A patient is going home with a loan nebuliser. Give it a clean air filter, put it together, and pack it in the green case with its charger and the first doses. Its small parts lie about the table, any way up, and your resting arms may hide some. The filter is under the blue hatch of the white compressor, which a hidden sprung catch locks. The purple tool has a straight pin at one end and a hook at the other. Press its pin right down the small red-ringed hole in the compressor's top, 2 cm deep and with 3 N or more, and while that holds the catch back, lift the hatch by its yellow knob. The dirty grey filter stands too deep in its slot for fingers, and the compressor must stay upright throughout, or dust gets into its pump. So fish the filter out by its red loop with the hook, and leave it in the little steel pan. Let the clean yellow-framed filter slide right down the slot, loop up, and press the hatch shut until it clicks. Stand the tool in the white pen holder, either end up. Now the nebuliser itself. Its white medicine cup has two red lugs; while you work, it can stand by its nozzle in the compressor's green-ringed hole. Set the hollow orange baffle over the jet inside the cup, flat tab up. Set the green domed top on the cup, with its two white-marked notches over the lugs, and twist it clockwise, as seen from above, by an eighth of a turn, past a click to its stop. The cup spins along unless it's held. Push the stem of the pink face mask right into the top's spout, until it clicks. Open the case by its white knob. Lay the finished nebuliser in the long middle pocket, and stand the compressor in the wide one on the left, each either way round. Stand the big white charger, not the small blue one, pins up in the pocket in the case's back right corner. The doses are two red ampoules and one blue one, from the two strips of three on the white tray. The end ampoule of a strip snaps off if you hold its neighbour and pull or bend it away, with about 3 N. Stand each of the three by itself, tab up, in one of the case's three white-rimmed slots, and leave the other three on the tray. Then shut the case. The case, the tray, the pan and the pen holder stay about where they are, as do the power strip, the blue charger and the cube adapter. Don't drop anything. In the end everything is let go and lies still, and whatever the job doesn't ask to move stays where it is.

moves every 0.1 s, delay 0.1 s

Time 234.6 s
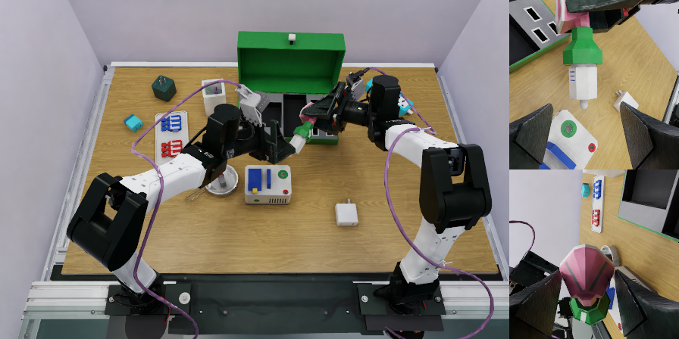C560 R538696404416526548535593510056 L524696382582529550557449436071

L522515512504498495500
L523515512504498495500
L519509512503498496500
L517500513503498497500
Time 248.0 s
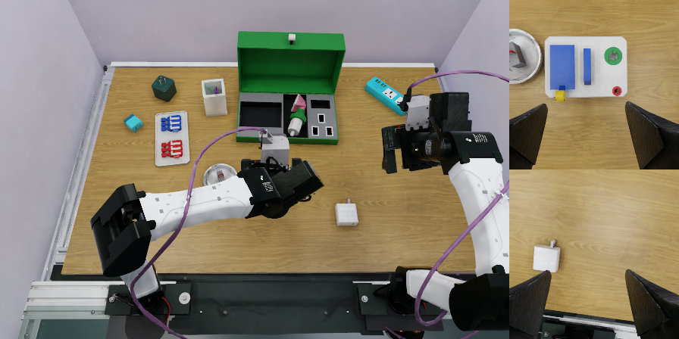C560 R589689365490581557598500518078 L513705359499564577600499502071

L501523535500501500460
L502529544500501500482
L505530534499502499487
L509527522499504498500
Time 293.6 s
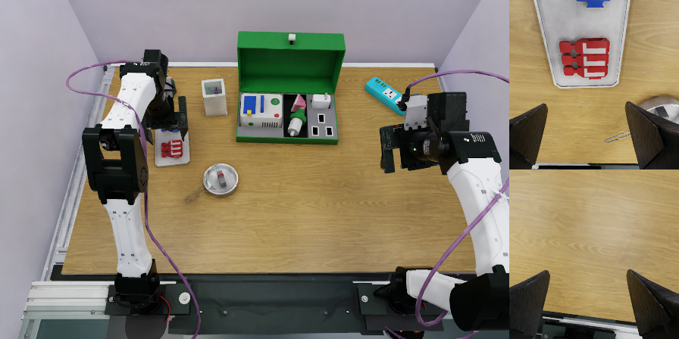C560 R589689365490581557598499518081 L443719401498599517599500514082

hold
hold
hold
hold
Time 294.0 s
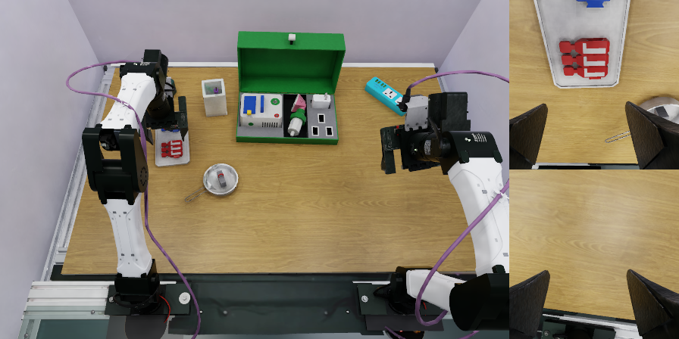C560 R589689365490582557598499518081 L443719401498598517599500514082

L498510504
L497520507
L496532510501500500500
L496543510
L496544506
L497539505
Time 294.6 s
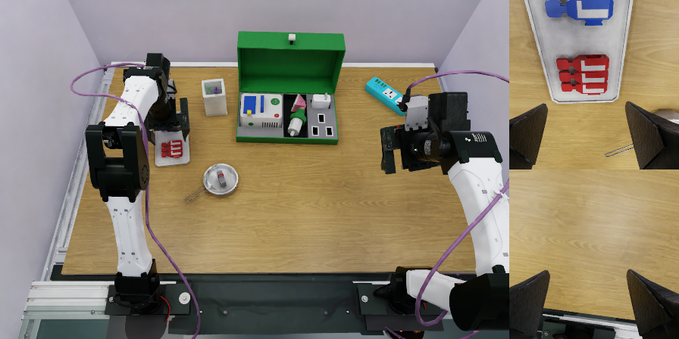C560 R589689365490582557598499518081 L443728404498598518599500514082

L497528504
L497521503
L497515500
L497512497
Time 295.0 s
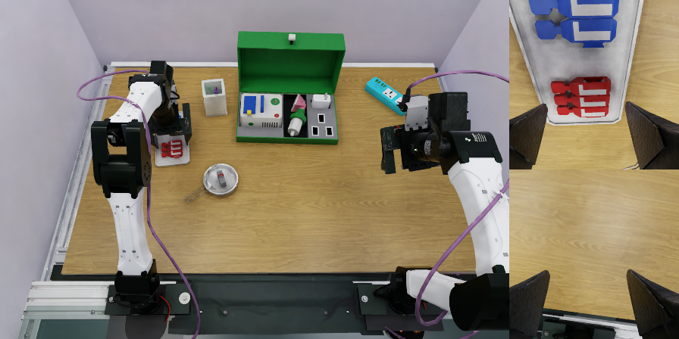C560 R589689365490582557598499518081 L443733407498598520599499514082

L497511495
L497511494
L497511493498500500488
L497511493498500500488
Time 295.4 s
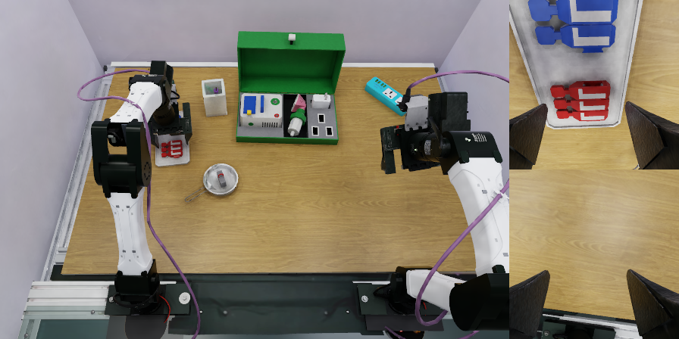C560 R589689365490582557598499518081 L443733407498598520599499514079

L497509494498500500491
L497503497
L497500500
hold
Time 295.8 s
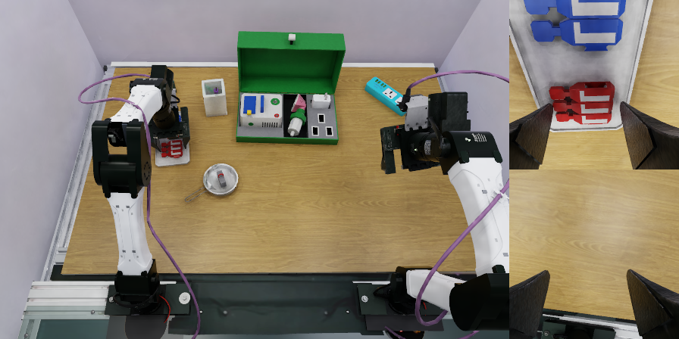C560 R589689365490582557598499518081 L443735405498598519599500514071

L499500499500500500460
L501499500500500500460
L501499500500500500460
L501499500500500500460
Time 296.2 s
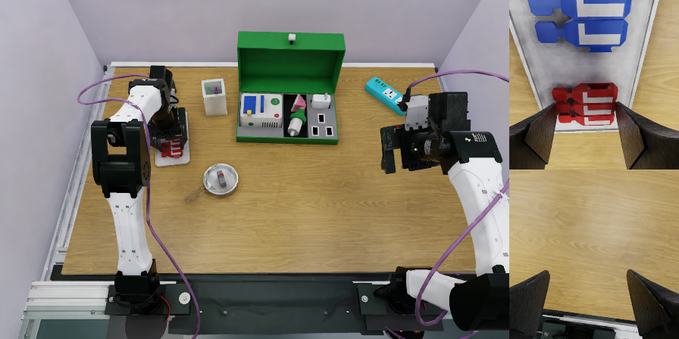C560 R589689365490582557598499518081 L442736405498598518599500514061

L501499500500500500460
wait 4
R491501498502495495500 L501489499
R483501495505489491500 L500479499
R467502491510479481492 L510468492500497498490
R458508486513472473492 L520459486501494496490
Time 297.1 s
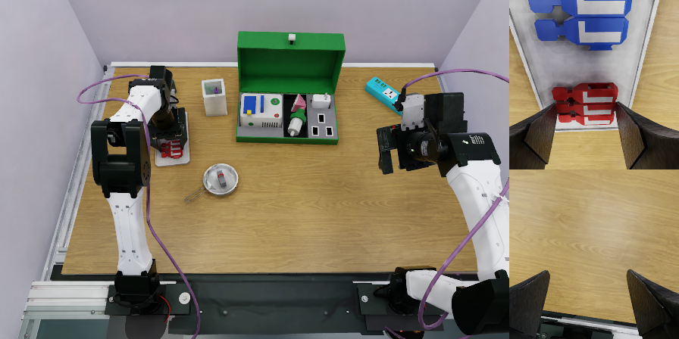C560 R584686365488578561596493527080 L442735404497599517599500514061

R453514484515469465488 L536451475502488492490
R456515486518470462493 L553444466503483488490
R458513491522473461489 L563442456502479486490
R460511493526475462493 L566447451500476483490
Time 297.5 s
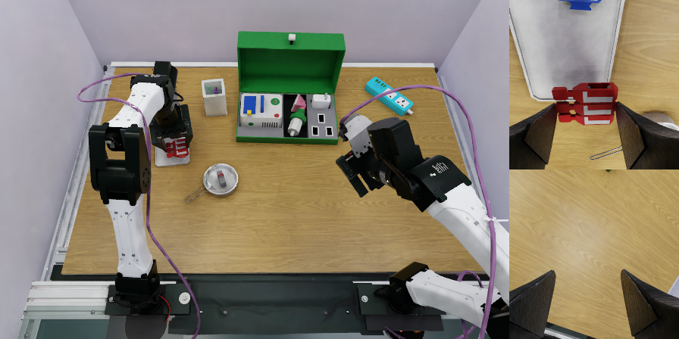C560 R563689358483571568570460559067 L453723397501598519597495525061

R460508494529477463489 L565453450497474482490
R459506495530479465493 L563457450494473482490
R458505496531481466489 L563458450492473482490
R456504496532482468493 L563458449491473483490
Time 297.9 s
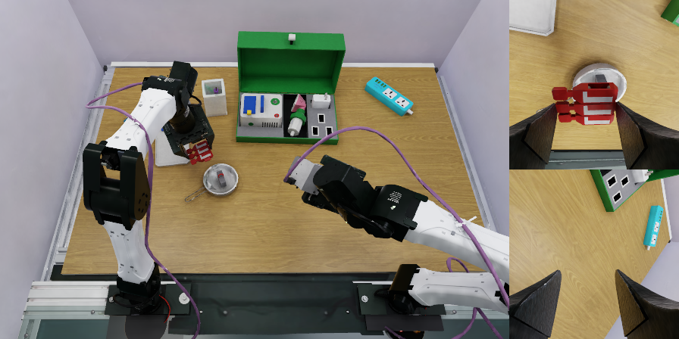C560 R545691353479558579533428561055 L471711384510598520588482545061

R455503494533483470492 L556461451490475484490
R453501493533484473500 L549464455490476486490
R451500491533485475500 L536472464491480489490
R450499490532486477500 L526478471491484491490
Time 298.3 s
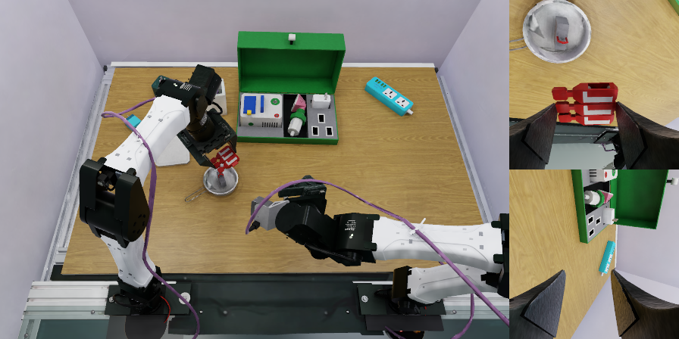C560 R528692350472541587499409542047 L487701373518597517575475561061

R449498489531488479500 L516484480494489494490
R449498488530489481500 L509488487496493495490
R455497490527492484500 L505488490498496496490
R461498492524493486500 L504488491499497496490
